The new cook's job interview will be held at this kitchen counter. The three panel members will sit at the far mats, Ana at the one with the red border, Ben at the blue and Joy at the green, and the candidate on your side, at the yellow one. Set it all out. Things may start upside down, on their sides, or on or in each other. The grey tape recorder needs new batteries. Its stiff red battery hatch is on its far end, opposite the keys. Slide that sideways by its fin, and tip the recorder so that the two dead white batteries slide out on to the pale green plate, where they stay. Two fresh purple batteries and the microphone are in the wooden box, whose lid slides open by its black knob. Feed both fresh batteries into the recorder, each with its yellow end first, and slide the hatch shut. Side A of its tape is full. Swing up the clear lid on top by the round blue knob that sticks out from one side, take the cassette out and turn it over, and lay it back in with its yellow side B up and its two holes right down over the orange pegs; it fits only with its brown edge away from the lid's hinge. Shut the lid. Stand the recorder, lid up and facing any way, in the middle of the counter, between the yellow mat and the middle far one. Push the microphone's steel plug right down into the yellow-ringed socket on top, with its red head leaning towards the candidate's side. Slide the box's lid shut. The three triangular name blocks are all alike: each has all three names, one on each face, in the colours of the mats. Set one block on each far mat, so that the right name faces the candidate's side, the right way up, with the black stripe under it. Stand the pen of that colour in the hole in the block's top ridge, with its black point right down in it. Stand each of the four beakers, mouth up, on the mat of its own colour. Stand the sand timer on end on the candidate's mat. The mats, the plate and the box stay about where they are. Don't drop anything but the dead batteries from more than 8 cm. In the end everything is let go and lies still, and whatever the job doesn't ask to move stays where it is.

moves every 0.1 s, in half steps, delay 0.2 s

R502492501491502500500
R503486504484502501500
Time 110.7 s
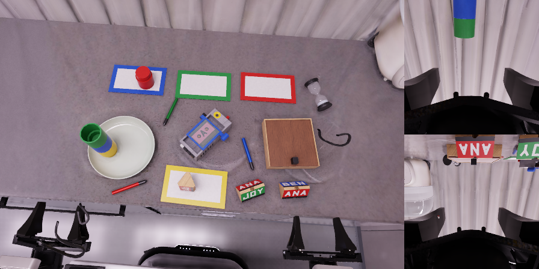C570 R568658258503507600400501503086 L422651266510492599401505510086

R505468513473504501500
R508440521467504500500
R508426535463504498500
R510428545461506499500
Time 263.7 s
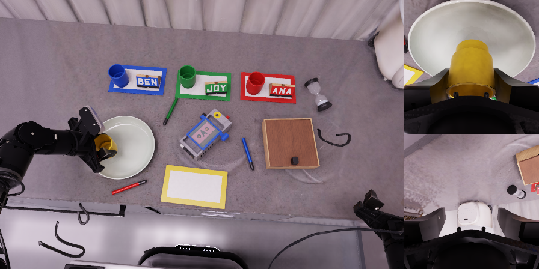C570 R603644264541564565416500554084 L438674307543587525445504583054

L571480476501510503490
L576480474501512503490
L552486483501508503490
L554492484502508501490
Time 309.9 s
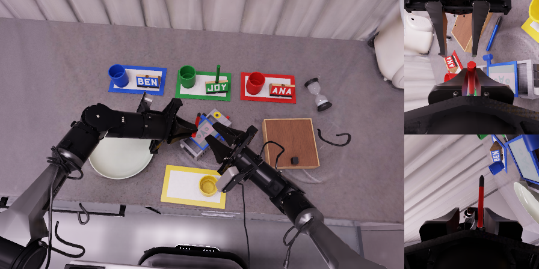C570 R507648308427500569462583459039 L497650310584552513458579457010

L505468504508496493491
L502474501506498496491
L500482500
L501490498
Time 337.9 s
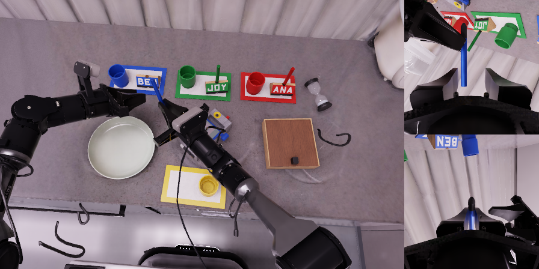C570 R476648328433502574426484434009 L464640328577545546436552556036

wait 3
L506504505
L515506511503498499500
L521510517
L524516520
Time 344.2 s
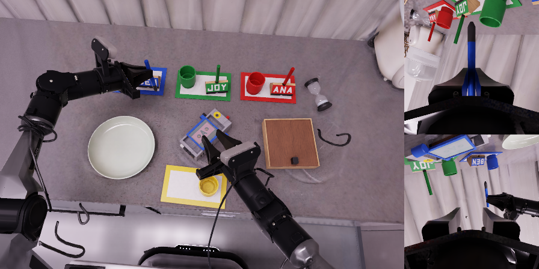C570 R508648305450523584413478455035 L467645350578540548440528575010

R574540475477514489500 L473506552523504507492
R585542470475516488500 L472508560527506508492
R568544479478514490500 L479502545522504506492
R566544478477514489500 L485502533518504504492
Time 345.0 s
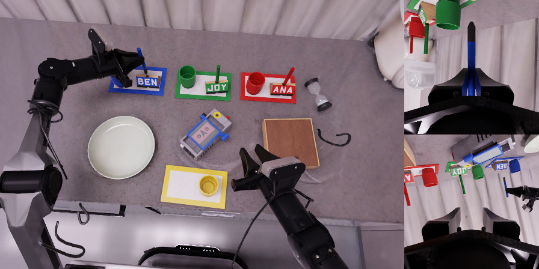C570 R531645295466535587407476473035 L459654367578537551443507582010

R574548475475520488500 L496486509510500498492
R584548471473522487500 L497486507507500499492
R568548479475518488500 L497484505507500499492
R568548479473518487500 L498478504506498496492
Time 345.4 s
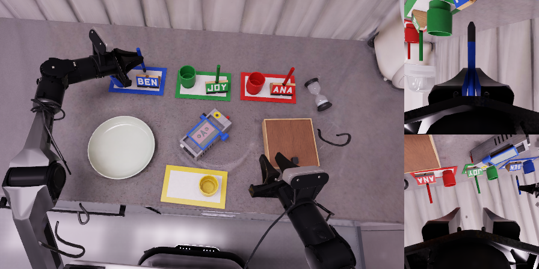C570 R542644290475540588404477483035 L457657369578536551444504583010

R574548475472520489500 L500474500506498496492
R584546471470524488500 L500472500506498496492
R563542479476518491500 L500472500506498496492
R563538479475520492500 L498472499504498495492
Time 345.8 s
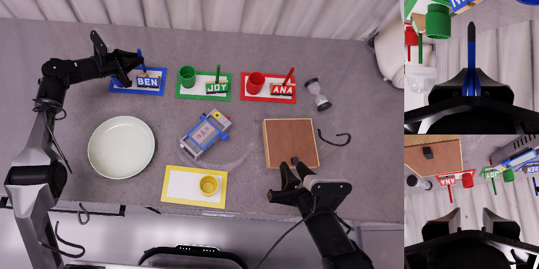C570 R554644285487545588402481495035 L457658370578536551445503583010

R570534478476522491500 L498474499
R584534473474526490500 L501478498
R564536482475520492500 L500486500
R564536482474520494500 L500492500
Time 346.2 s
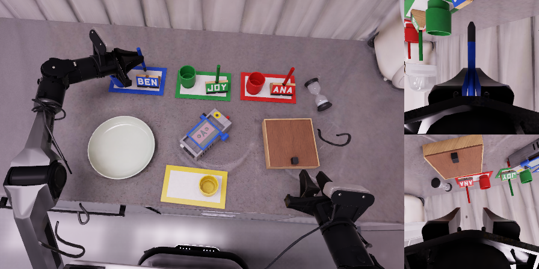C570 R564644280499549587402484507035 L458656369579535551445502583010

R572534479474524494500
R584532473472528493500
R561534483475520497500
R564534482475520497500 L498506504502500501492
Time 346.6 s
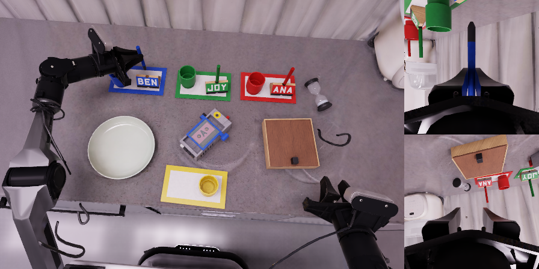C570 R575643275512553584403489521035 L458655369579534552445502583010

R572534479474524499500 L498512504
R581532474474528499500 L498516504
R562534481475522501500 L498516504502498501492
R554536484477518502500 L498518504
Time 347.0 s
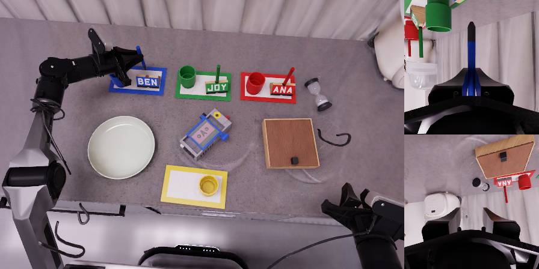C570 R586642271525555580406494534035 L458655369579534551445501583010

R551538486478516505500 L498516504
R550538488478516505500 L499512502
R542538491479514508500 L500510500
R536540495480512508500 L500508500
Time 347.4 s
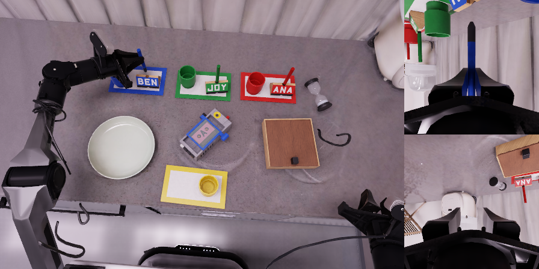C570 R594640267535556575410498544035 L458658370578534552444502583010

R530542497480508510500 L500506500
R527544499480508510500 L502506501
R527544499480506510500 L503508499
R526546501479508512500 L501510498
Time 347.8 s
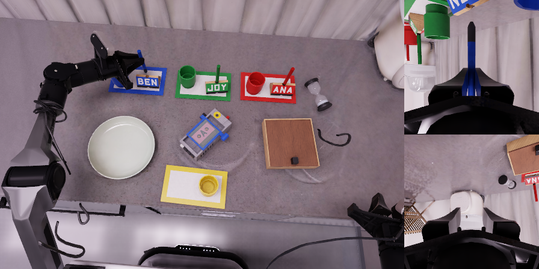C570 R598639265540555573413500549035 L457659370578533553444501583010

R529548500479508512500 L501510498497502501492
R526550501481508513500 L501508498
R523550502481506513500 L501506498
R518550504481504513500 L500506500
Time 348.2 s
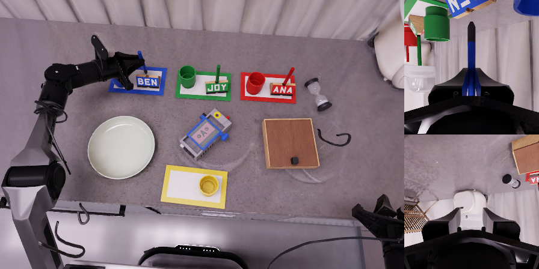C570 R600638264543555572414500551035 L457660370578533553444501583010

R514550507481502513500 L500506500
R514550509480502515500 L501506498
R514550509480502515500 L503506499
R512550508482502514500 L503506499
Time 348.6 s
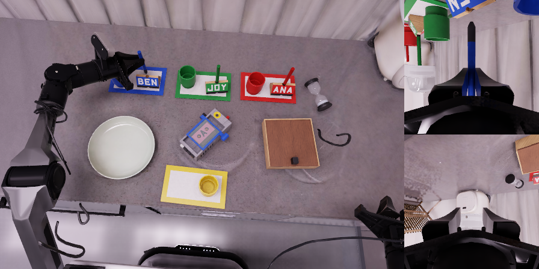C570 R601638263544555571415501552035 L457660370578533553444501583010

R510544507485502513500 L500506500
R507530503489502508500 L501506498
R504520502493502506500 L501506498
R500510500 L502502496
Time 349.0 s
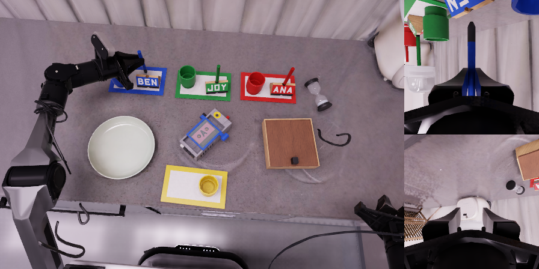C570 R603642264542561567415500553035 L457660370578534553443501583010

R500506500
hold
hold
hold
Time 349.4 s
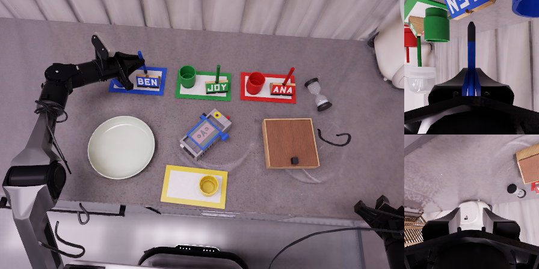C570 R603644264542563565416499554035 L457661370578534552444501583010

L500504500
L499508502
L497510501
L496514503
L496516503
L499516502
L500516500
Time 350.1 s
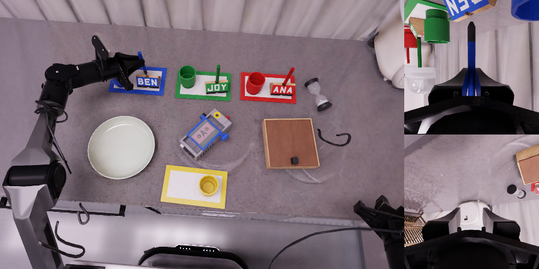C570 R603644264541564565416500554035 L457662370578534552444501583010

L502514501
L501514503
L501514503
L498516504
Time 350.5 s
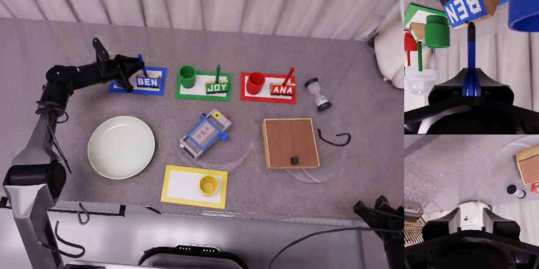C570 R603644264541564565416500554035 L457664370578535552444501583010

L498520504503498499492
L498522504
L497522505
L497516505
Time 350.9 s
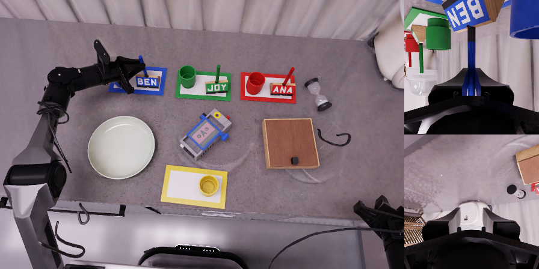C570 R603644264541564565416500554035 L457666369579534551445501584010

L499514506
L499516506499498497492
L497514505
L498510504
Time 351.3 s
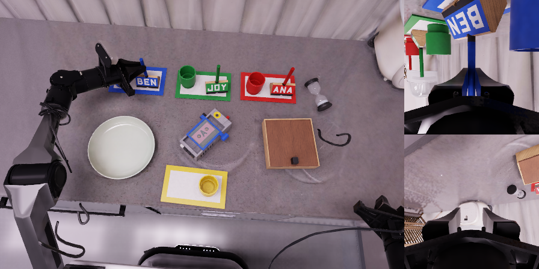C570 R603644264541564565416500554035 L457668369579534552445501583010

L498510504
L498510504
L498510504
L499510502
L499508502
L499508502
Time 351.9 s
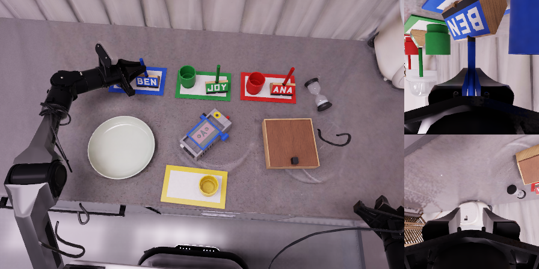C570 R603644264541564565416500554035 L457669370579533552445501583010

L499508502
L499508502
L499508502
L499508502
L497506501
L499506502
L500506500
L500506500
L500506500
L500506500
L500504500
L498504499
L500504500
L500504500
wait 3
L500504500499500502532
L498504499499500502532
L501500498500500500523
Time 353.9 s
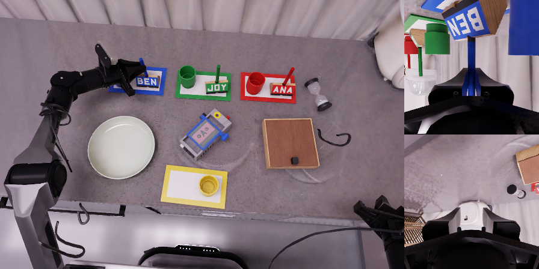C570 R603644264541564565416500554035 L457669370579533552444501583013

L504474495
L504462497506502496500
L506464496506502496500
L504468497504502497500
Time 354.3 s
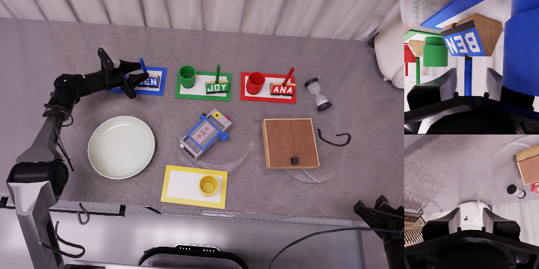C570 R603644264541564565416500554035 L456674370577536552443503582040

L504476497
L504486497
L503494499
hold
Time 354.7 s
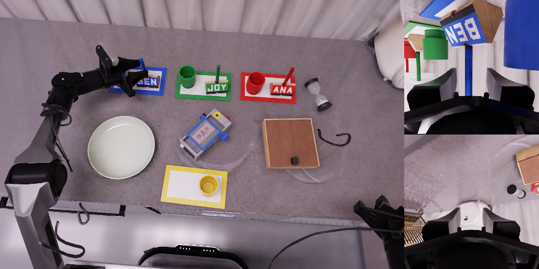C570 R603644264541564565416500554035 L456671370578534553444501583040

L497496496
L494494490
L484492483500502500500
L478496476
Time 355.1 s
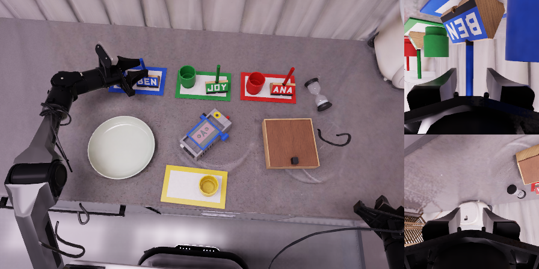C570 R603644264541564565416500554035 L456669370578534552444501583040

L465496475
L455494474
L446500474492488503500
L440510472487478505500
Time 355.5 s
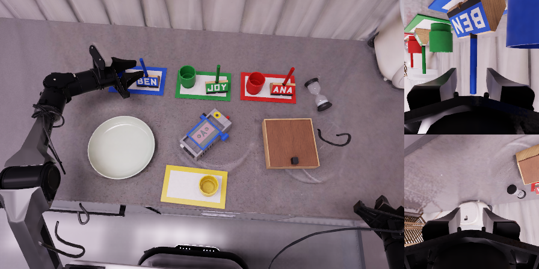C570 R603644264541564565416500554035 L453667366579534552445502583040

L437510461481470507500
L435510451479464508500
L445510456479470508500
L445510452480470508500
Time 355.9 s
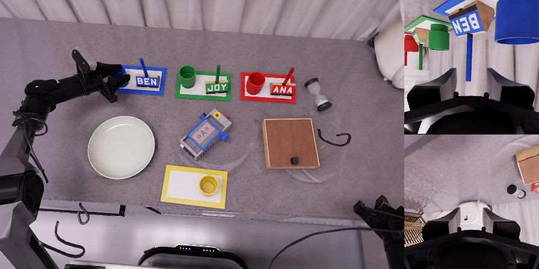C570 R603644264541564565416500554035 L443664360572538558436505576040

L444512445479468508500
L445518443479468508500
L442518439480468508500
L441520439480466508500
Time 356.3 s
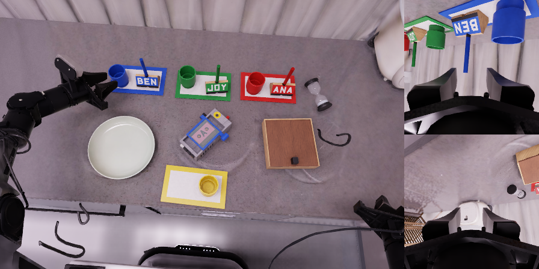C570 R603644264541564565416500554035 L436660351561545565424509564040

L440524440480466508500
R495504502495498502500 L440526440480466508500
R488508506491496505500 L437528437480466508500
R486512507490494506500 L436530439480466510500
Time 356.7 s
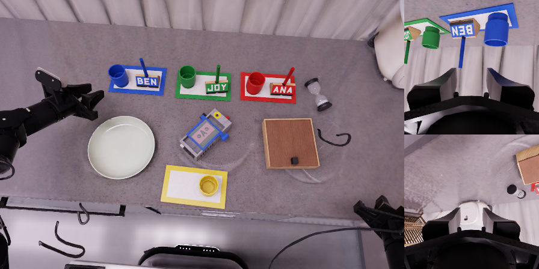C570 R603644264541564565416500554035 L429655340549550572414512550040

R477514516486490507500 L434532438480464510500
R468516525483486508500 L432534439480462510500
R463518531480484508500 L432534439482462509500
R459522536478482509500 L429534440484462510500
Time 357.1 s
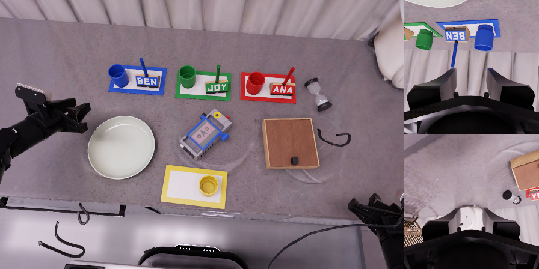C570 R600647266536568563413500550035 L422652328536555575407514535040

R453522538476478509500 L426534441484462510500
R451524539474478508500 L423534443485460513500
R448524540474478508500 L420532444485460513500
R448528540472478507500 L418530444487460514500
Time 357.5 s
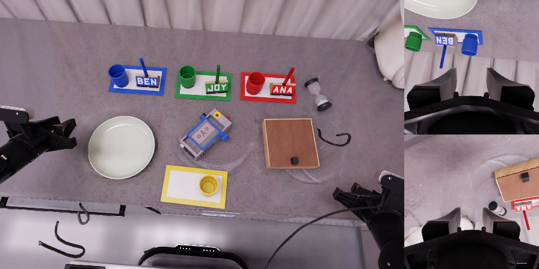C570 R593651274525577559408501539035 L415650315523560577403514518040

R447524537472478507500 L417528445487460514500
R446526534471478506500 L419528446487460514500
R445526532471478506500 L419528446487460514500
R447524528471478506500 L422528450489462515500
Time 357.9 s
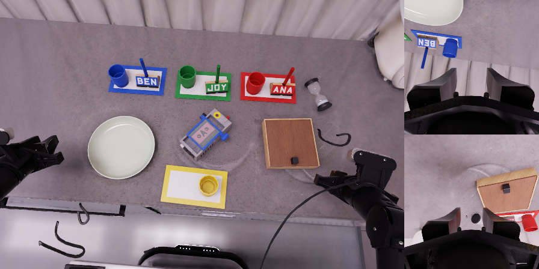C570 R585656282514585550404501527035 L407648302507563577401513498040

R447526528471478504500 L421524452490462515500
R449524524471478504500 L424522460490466515500
R454522518474480503500 L429520468492470516500
R466512506479484503500 L436520485493476514500
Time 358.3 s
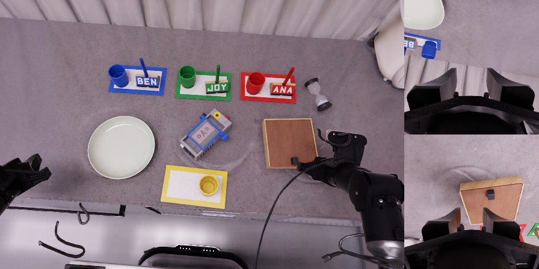C570 R577662291507592539401501515035 L400647289490565575403511479040

R474510499481486502500 L442520492493480514500
R478506494483488503500 L445518498492482516500
R482504491484488501500 L446518501492484516500
R484502488486490502500 L448518506493486514500
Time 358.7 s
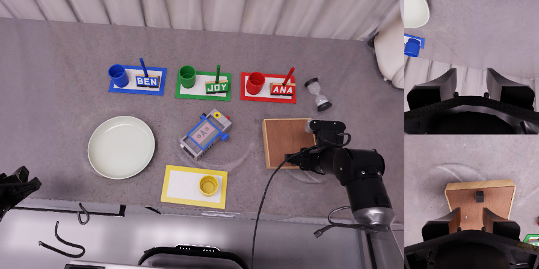C570 R572667296503595530400501507035 L395646282480565573406509467040

R485498484487490500500 L450518512493490514500
R489492481488492501500 L454520518493492514500
R490492480488494501500 L456518519492494516500
R492494479488494501500 L456518519492494516500
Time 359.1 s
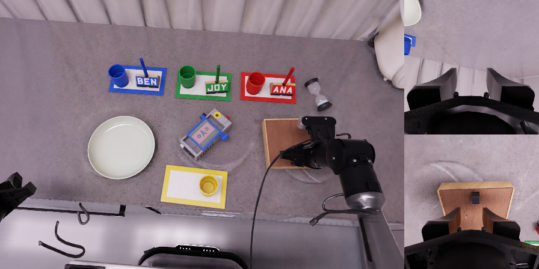C570 R570671299502597526400501503035 L393645278475565572408509461040

R492496479488494501500 L456516519494494517500
R493492477490494502500 L457516521495494515500
R494486475492496503500 L458518524493496514500
R495480473493496501500 L459520529493496514500
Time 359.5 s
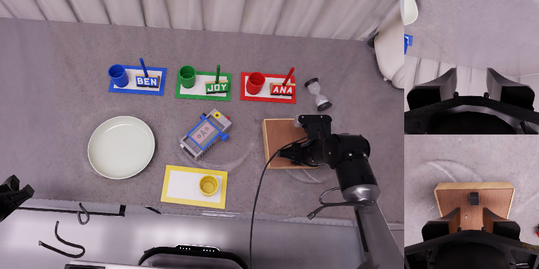C570 R569673300501597523400501501035 L393644276473564572409508459040

R495478473493496501500 L459520529491498514500
R496478471493496501500 L461520530491498514500
R497480470493496501500 L461520530493498514500
R497482474 L464514529496498514500
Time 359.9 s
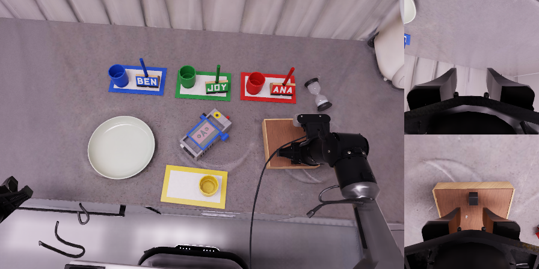C570 R569673301500598522400500501035 L392644276472564571410508458040

R498482481 L472512527498498510500
R499486488 L481506522499500506500
R498494495 L490502513
L497498507
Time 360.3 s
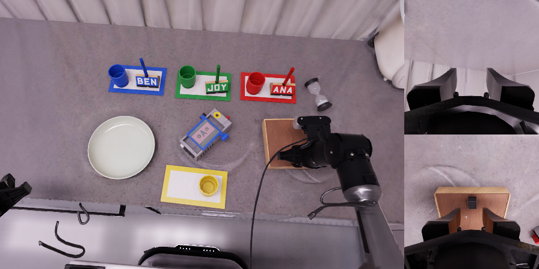C570 R568671298500598519400500499035 L388646278468565569410502457040

hold
hold
hold
R500512504
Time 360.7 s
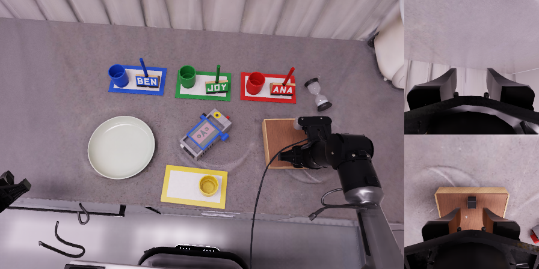C570 R568671297500598519400500499035 L387646279468564570410501457040

R499522511503500499500
R499532511
R501540512500502500500
R502546510
R502550510
R502548505496502500500
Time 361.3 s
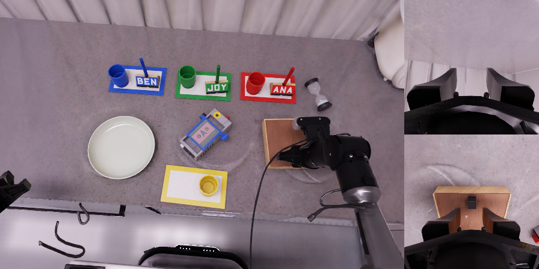C570 R568673298500598521400500499035 L387646279468564570410501457040

R501546503493500501500
R500534500494500499500
R500526500
R500518500
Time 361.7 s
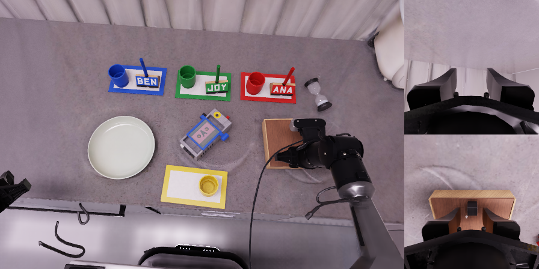C570 R568678299500598519400500499035 L387646279468564570410501457040

R500516500
R500518500
R502518501
R502514501497502501464
R500508500499502502464
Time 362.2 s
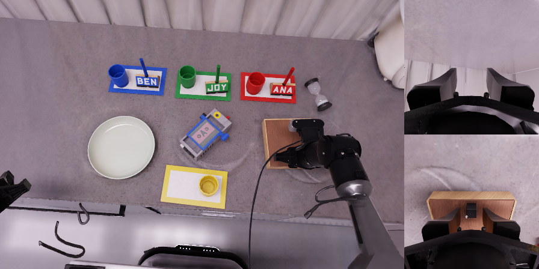C570 R568679299499598518400500499035 L387646279468564570410501457040

R501502498500502500479
R501502498500500500485
R501502498500500500484
R500502500500500500484
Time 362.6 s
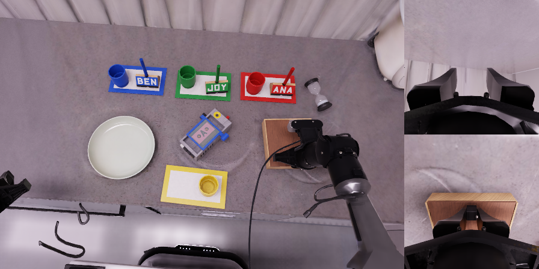C570 R568681299500598518400500499016 L387646279468564570410501457040

R500506480
R500510462
R501510443
R500510434496500500490
R501510428
R502510426493500501490
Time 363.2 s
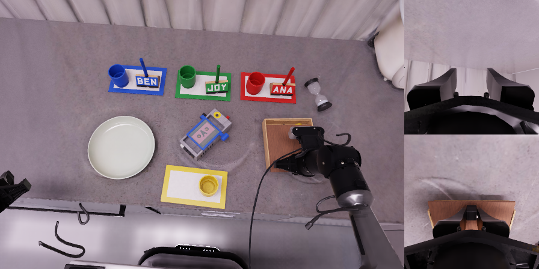C570 R568681293500598519400500499016 L387646279468564570410501457040

R500510425494498499490
R500510425494498499490
R502510426
R501510432493498501490
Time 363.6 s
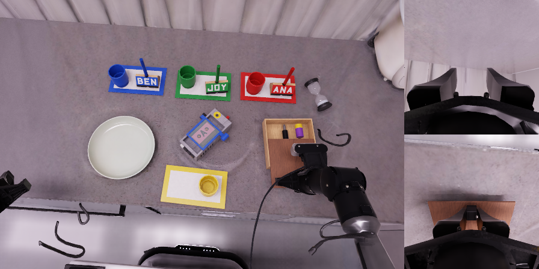C570 R568681282500598518400500500016 L387646279468564570410501457040

R501510447493498501490
R501508456494496499490
R502508459494496499490
R501508461493498501490
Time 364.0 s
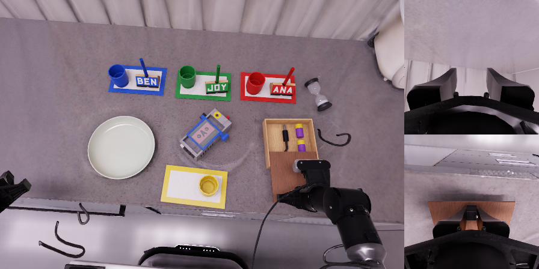C570 R568681273500598519400500500016 L387646279468564570410501457040

R501508465493496501490
R501506470493496501490
R502506477493496501490
R502504477494498499490
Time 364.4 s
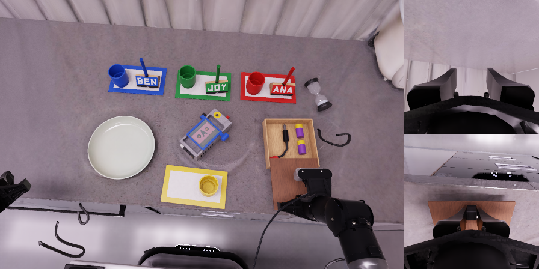C570 R568681268500598519400500500016 L387646279468564570410501457040

R502502477
R503502475
R501502483
R501502489
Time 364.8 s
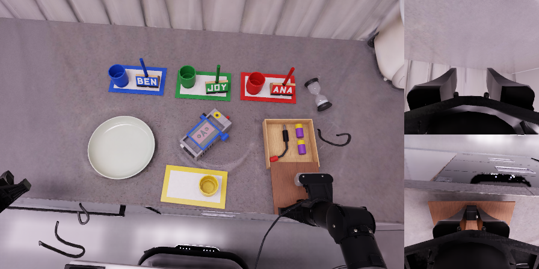C570 R568681265500598519400500500016 L387646279468564570410501457040

R501502494
R501502494
R502502496
R502502496
R502502496
R502502496
hold
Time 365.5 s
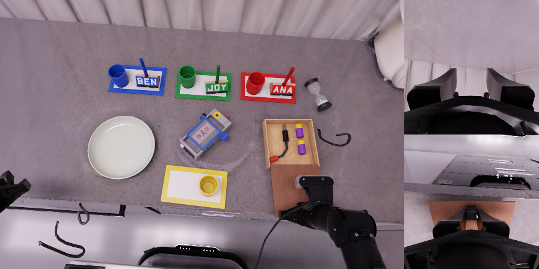C570 R568681264500598519400500500016 L387646279468564570410501457040

hold
hold
hold
R500502500500500500522 L511502505503502499500
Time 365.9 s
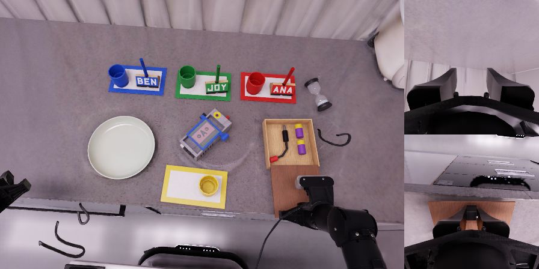C570 R568681264500598518400500500016 L387646279468564570410501457040

R500502500500500500522 L523504511
R500502500500500500518 L549508523505510498500
L565512531508518497500
L563514530508518497500
